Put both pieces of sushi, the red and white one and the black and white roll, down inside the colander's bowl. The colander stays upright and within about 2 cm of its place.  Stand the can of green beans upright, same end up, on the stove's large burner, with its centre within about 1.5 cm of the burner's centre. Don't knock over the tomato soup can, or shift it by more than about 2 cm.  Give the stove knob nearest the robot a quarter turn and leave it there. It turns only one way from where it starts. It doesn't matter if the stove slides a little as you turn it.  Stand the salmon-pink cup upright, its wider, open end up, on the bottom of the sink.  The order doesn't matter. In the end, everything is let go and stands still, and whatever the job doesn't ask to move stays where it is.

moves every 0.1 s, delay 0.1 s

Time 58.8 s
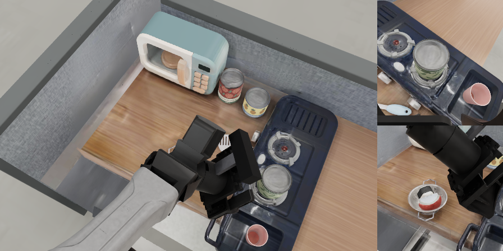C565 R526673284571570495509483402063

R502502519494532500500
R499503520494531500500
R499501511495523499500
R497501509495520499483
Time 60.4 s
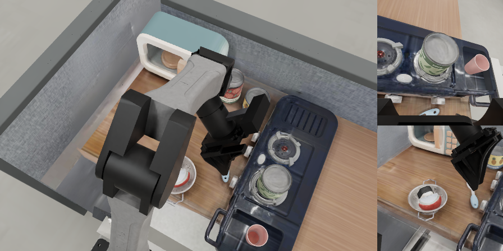C565 R524675300551568447456467416046

R498504505500503502500
R499504505
R500505506
R500505506
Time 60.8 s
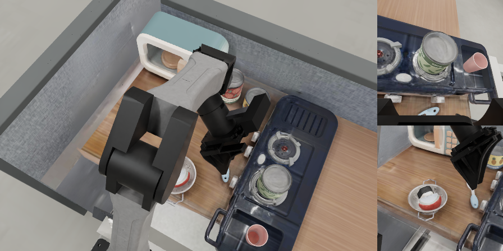C565 R523675300549568445455466418046

R500505505
R500503504
R500501503
hold
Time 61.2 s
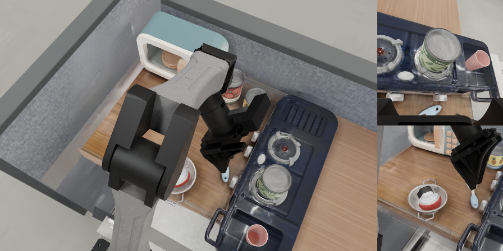C565 R523676301548568445454465418046

hold
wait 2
R503504498498500502500
R505509496495500505500
R507514492491500508500
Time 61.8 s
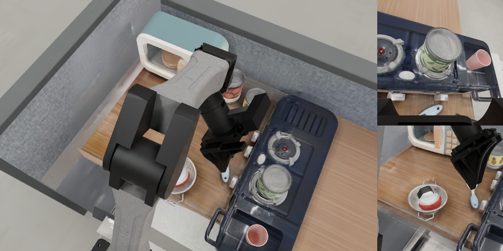C565 R523677302547569445454465418046

R508516488488500511500
R507510486491500509500
R507507485491500509500
R505505486491500509500
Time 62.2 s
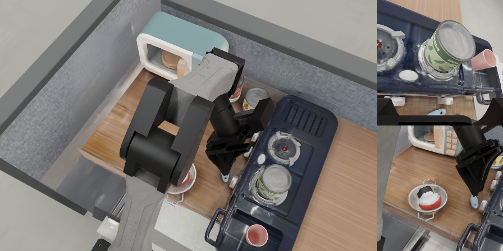C565 R525682301542567439456456422046

R504505488492500508500
R504506487492501508500
R503503486492501508500
R504502488493501507500
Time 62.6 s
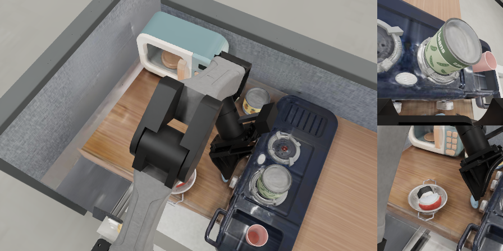C565 R526684299538565434458448425046

R503503487493500507500
R503503487493500507500
R502502488494500507500
R503502489495501506500
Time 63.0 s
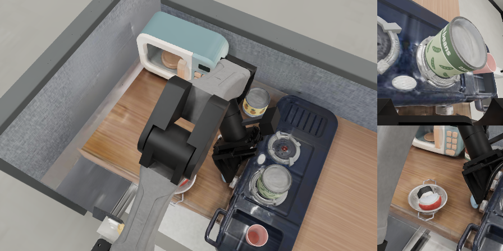C565 R526686297535563431460443428046

R502500491496501505500
R502499492497500504500
R501498493497500503500
R501497493498500503500
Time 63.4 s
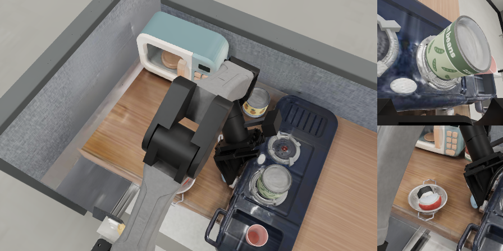C565 R527687296533562429461440430046

R501498494498500503500
R502498494498500503500
R502498494498500502460
R501498496498500502460
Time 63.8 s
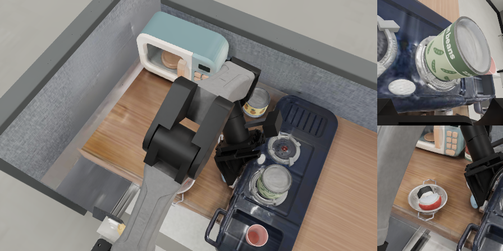C565 R527686295532562428462439430046

R500499498499500501469
R501500500500500500476
R501500500500500500476
R501500500500500500476
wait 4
R500499500502499498490
R500499500504499497490
R500500500509499495490
R500500500513499493490
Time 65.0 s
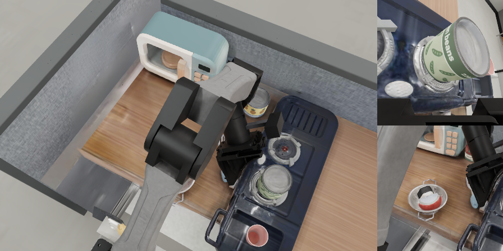C565 R527686294531562427462438431025

R501500502517500490490
R503500505519501489490
R503500506520501489490
R503500507520501489490
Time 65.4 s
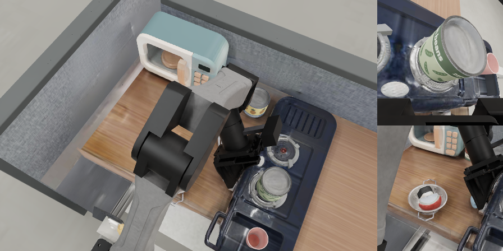C565 R526686293535567435460448424025

R503500507520501489490
R503500507520501489490
R503500507521501489490
R503500507521501489490
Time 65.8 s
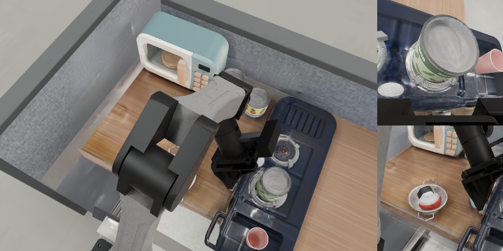C565 R527687293541574446457463418025

R503500507521501489490
R504500507521501489490
R504500507521501489490
R503500507520501489490
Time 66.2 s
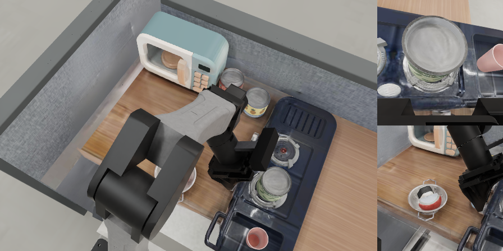C565 R527687293547578458454481413025

R503500507520501490490
R503500507520501490490
R503500507520501490490
R503500507521501490490
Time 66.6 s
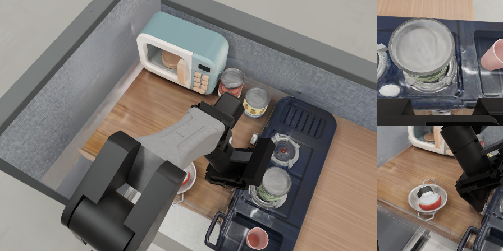C565 R527687294553579470454498411025

R503500507521501490490
R503500507521501490490
R503500507521501490490
R503500507521501490490
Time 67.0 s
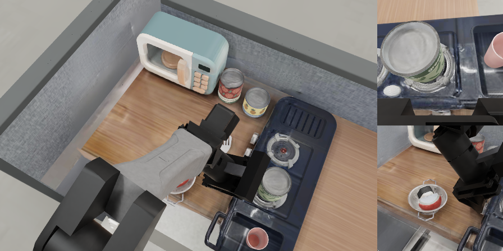C565 R527688294560578483454516413025

R503500507521501490490
R503500507521501490490
R503500507521501490490
R503500508521500490490
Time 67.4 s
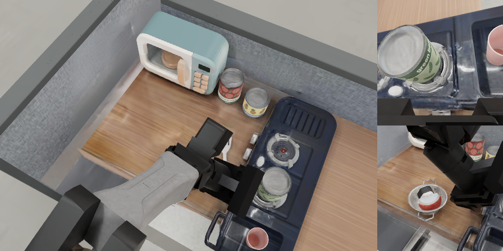C565 R527688295566575495456533416025

R503500508521500490490
R503500507521500490490
R501500507520500490490
R500500506520500491490
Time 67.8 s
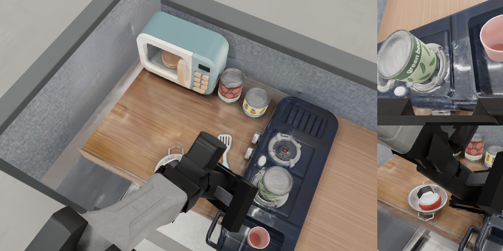C565 R528688295572570505459548423025

R499500505520499491490
R498500505520499492490
R497500504517499493490
R497500503514499495490
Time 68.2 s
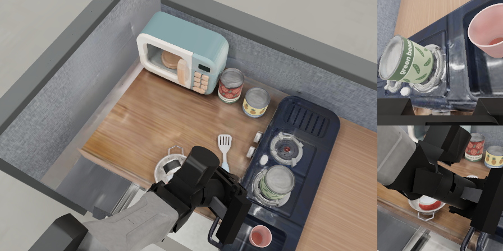C565 R530688297579560516464565433025

R496500503510499497490
R496500503508499498490
R495501502506499499490
R495501502505499499490
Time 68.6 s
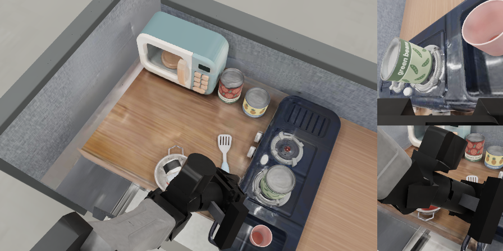C565 R530688297580556520466570437025

R495501502505499500490
R495501502504499500490
R496501502503499501490
R496501502
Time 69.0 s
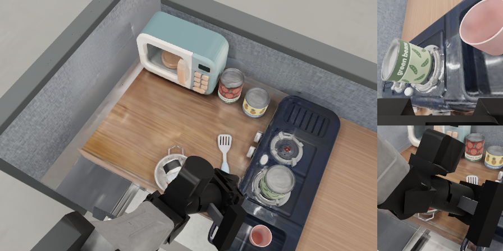C565 R530688297581555521467572439025

R497501502
R497501502
R497501501
R497501501
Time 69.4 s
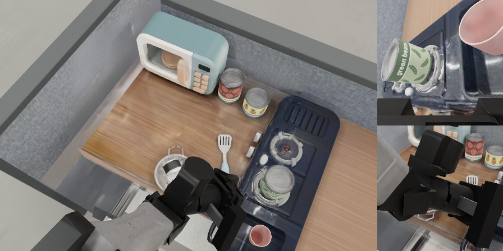C565 R530688297581554522467573440025

R498501500
hold
hold
hold
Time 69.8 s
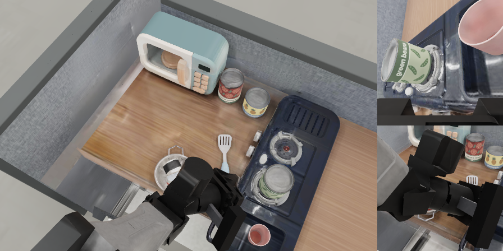C565 R529688298581555523467574441025

hold
hold
hold
hold
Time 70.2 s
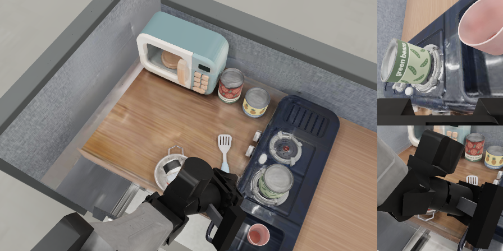C565 R529688298580555523467574441025

R500501499498500500522
R500501499499500500522
R500501499499500500521
R503499498
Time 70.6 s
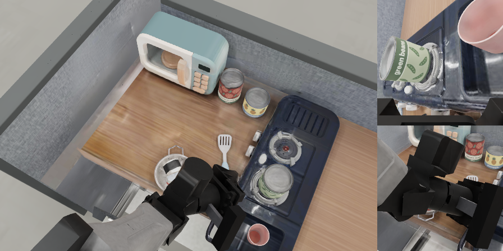C565 R529688298579555525467574441045

R502501497
R502501497
R502501497
R499500497
R497499497
R494497496
R492495494
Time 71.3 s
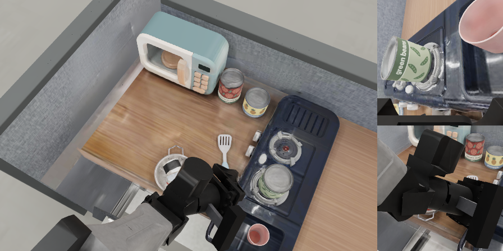C565 R528688298579556525467573441046

R490491495
R490488495500502498500
R491484494500503498500
R493482492499504498500
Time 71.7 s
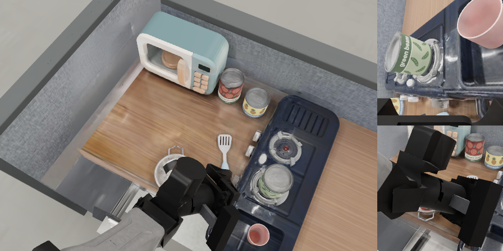C565 R524686298578556526468573440046

R496476492499504498500
R499469494499504498500
R503461499500504497500
R505456501501504497500
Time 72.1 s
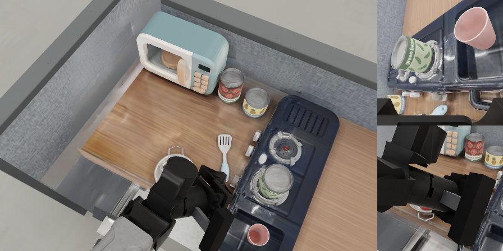C565 R521681295578557525467572439046

R505463500501503497500
R504470498500503498500
R504479498500503498528
R505483500501503497528
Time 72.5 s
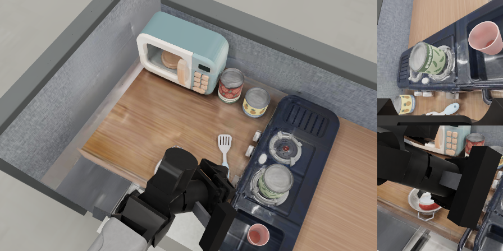C565 R521673296578557525467572439046

R506484502502503496516
R507482503504503495500
R508481505504502495500
R508480505505502495500
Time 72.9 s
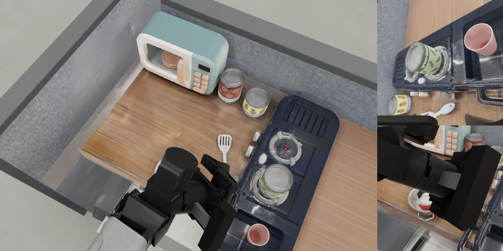C565 R520674294577560522465569437075

R508481505504502495500
R506486504504502496500
R503493502502501498500
R501497502
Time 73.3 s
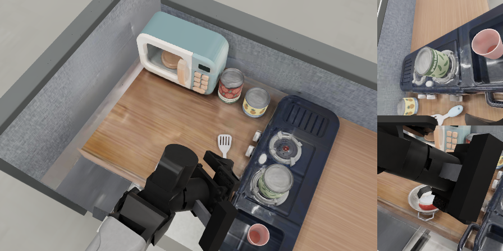C565 R522670295580556522466572439075

R501498502
R501498502
R501498502
R501498502
R501498502
R501498502
R501498502
R500499502
hold
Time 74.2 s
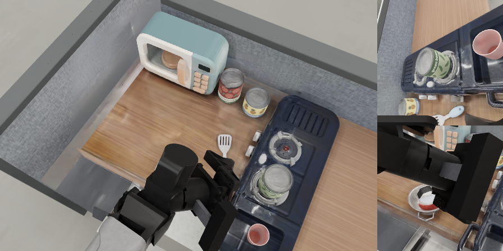C565 R522669295580556522467573440075

hold
hold
hold
hold
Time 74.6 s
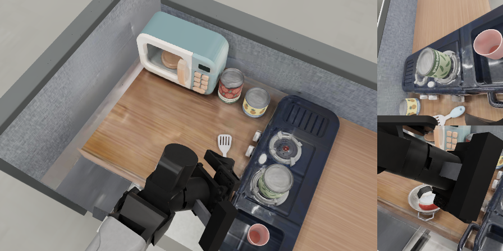C565 R522669296580555523467573440075

hold
hold
hold
hold
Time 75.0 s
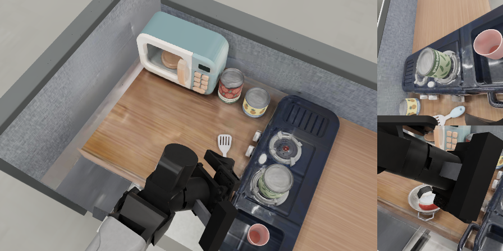C565 R522669296580555523467573440075

hold
hold
hold
hold
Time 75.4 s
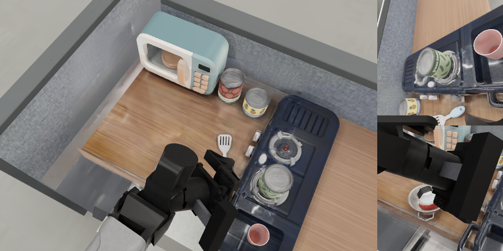C565 R522669296580555523467573440075

hold
hold
hold
hold
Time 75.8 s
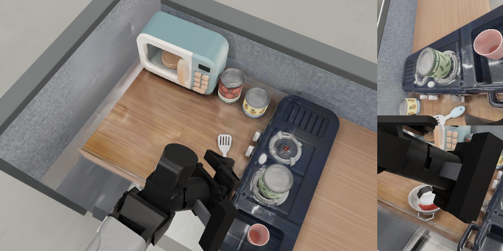C565 R522669296580555523467573440075

done
